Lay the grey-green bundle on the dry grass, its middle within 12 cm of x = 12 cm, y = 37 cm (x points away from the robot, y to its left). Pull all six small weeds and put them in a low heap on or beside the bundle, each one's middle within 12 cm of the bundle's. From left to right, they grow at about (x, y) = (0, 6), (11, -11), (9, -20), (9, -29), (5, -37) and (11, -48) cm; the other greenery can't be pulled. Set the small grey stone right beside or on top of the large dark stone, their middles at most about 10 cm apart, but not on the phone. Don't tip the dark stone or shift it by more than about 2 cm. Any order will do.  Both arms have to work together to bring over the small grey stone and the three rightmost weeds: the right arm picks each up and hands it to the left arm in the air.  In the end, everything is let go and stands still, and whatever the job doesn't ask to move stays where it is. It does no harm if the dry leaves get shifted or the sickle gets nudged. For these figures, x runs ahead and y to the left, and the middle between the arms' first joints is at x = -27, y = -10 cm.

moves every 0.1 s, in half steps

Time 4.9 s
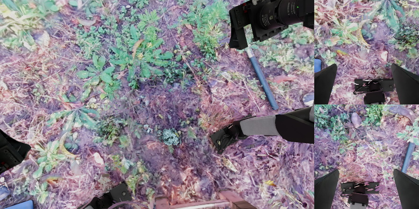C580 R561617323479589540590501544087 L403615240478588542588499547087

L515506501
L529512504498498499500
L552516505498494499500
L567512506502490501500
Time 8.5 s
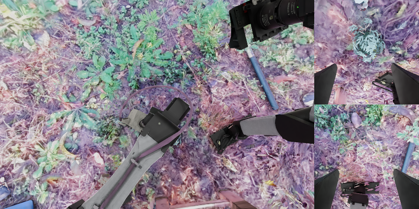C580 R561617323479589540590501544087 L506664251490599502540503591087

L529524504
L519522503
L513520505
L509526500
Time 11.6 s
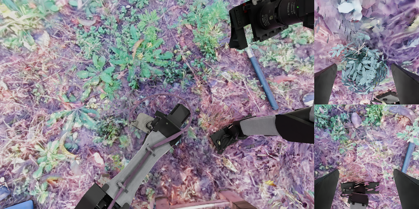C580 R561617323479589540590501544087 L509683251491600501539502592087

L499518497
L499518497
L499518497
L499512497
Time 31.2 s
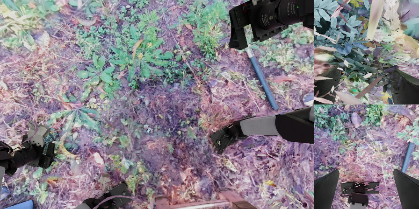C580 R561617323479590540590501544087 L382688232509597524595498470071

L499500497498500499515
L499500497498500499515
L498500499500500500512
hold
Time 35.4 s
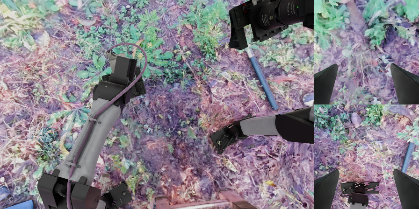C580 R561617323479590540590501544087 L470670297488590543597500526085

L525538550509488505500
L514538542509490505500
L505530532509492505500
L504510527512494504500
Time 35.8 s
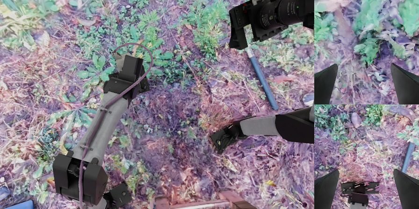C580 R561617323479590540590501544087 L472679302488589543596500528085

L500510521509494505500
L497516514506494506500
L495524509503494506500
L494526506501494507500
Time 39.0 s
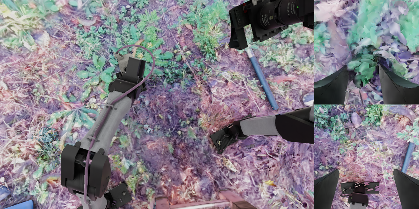C580 R561617323479590540590501544087 L472685305485587546595500530046

L496498500499500502460
L491498500499500502461
L491498500499500502460
L494498499499502502460
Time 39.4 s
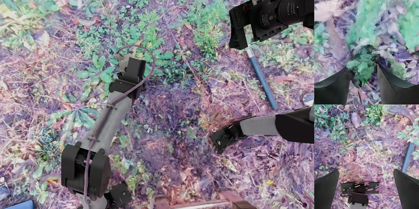C580 R561617323479590540590501544087 L473685305485587546595500530041

L496486498
L496476498
L499434502
L499394502
L482386495507502499490
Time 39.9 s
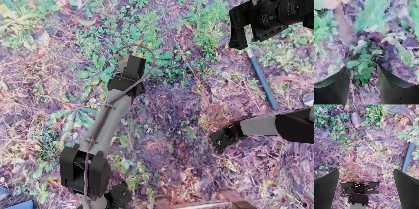C580 R561617323479590540590501544087 L471681301483591538595506529041

L472376505519500494490
L453388486519494494490
L439406474517488493490
L433434460512482495490
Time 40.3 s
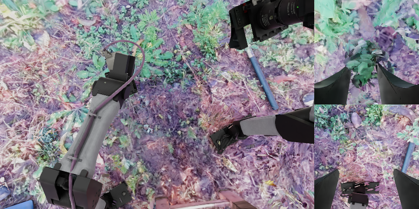C580 R561617323479590540590501544087 L464669298482589541594504533041

L432454452509478496490
L432464452509474496490
L433464455512472495490
L432462457514468494490
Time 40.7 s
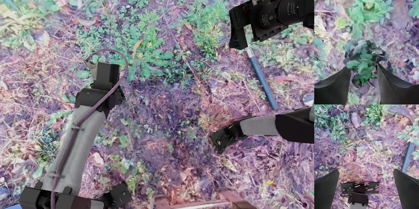C580 R561617323479590540590501544087 L453669288477590536590506543041

L433462460514468494490
L433464460514466494490
L433468460514466496490
L434470458514466496490
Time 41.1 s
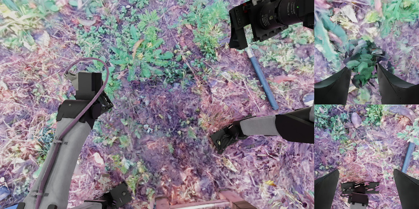C580 R561617323479590540590501544087 L441667279472590532582506557041

L435470456514466496490
L434472453514466496490
L432474452513466498490
L432476452511466497490
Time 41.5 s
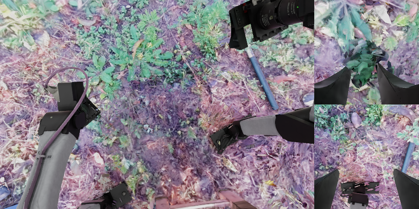C580 R561617323479590540590501544087 L432667272468590528573505568040

L432476452510468499490
L433478451510468499490
L434478449510470499490
L434480449510472499490
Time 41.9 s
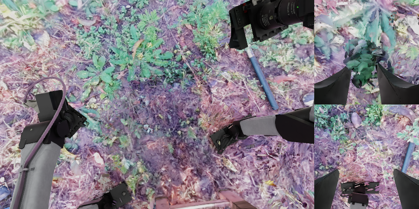C580 R561617323479590540590501544087 L420666263464591522561505579040

L434482449512472499490
L437486448510474499490
L440490452509476500490
L441502457511482501490
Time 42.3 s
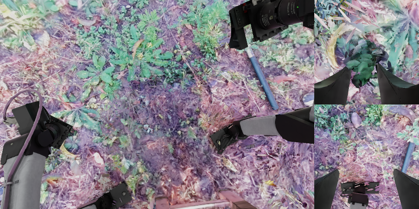C580 R561617323479590540590501544087 L409666253461591515547505588040

L442512460511486501490
L453528466510494499490
L462540473510500499490
L483548486510504499490
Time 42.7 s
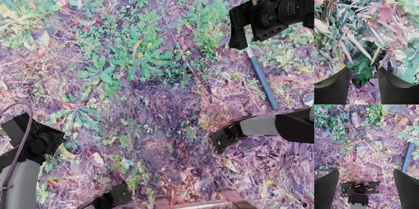C580 R561617323479590540590501544087 L398674246459590514540504592040

L496548495508506498490
L501544503506506497490
L503530504504504497490
L502526501
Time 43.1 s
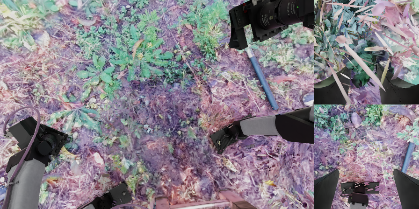C580 R561617323479590540590501544087 L398681246459590515541504591040

L500522504505502498490
L500524504505500498490
L501522503
L501520503505500498490
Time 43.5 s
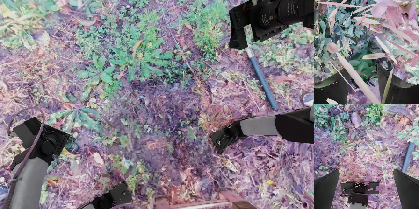C580 R561617323479590540590501544087 L398684246459590515542504591040

L500518504505500498490
L500518504505500498490
L500516504505500498490
L501510503505500498490
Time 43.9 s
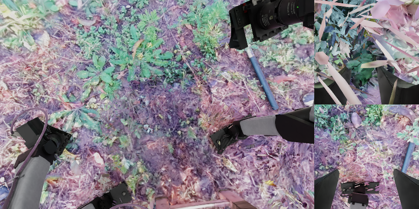C580 R561617323479590540590501544087 L398687246459590515542504591040

L501506503505500498490
L500502504506500497490
L500502504505500498490
L500502504505500498490
L500500504507500499490
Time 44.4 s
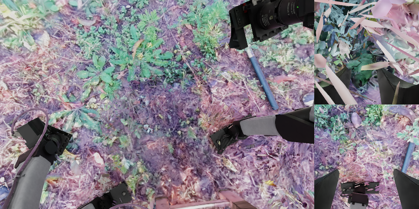C580 R561617323479590540590501544087 L398688246459590515542504591040

L500500504505500498490
hold
L500496504
L501496503
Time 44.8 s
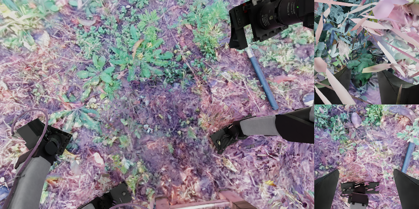C580 R561617323479590540590501544087 L398688246460590516542502591040

L501496503
L499496502
L499496502
L499496502
L499496502
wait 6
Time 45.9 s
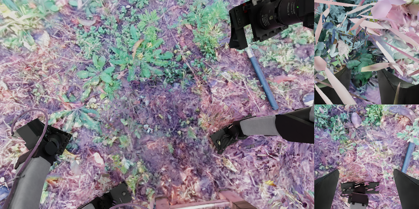C580 R561617323479590540590501544087 L398688246460590517542501591040

hold
L500500500500500500531
L500500500500500500531
L500500500500500500525
hold
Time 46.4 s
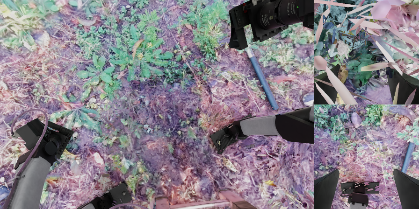C580 R561617323479590540590501544087 L398688246460590517542501591069

hold
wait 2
L500476500
L500450500
L504410509
